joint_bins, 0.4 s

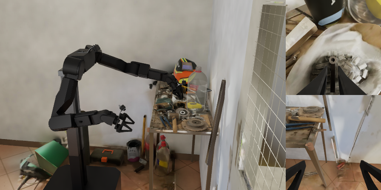R joints 12 21 -18 -111 -26 9 36, 393 -369 52, 94 -1 -35, 0 -100 3, 100. L joints 66 -19 -58 30 55 -21 -42, 709 207 36, 54 -29 -79, -48 -88 -1, 19. Camera 607 -1766 766, -10 93 -34, 99 10 0

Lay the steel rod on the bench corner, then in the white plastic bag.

128 128 128 128 128 128 128 253 127 124 130 140 130 133 121 55
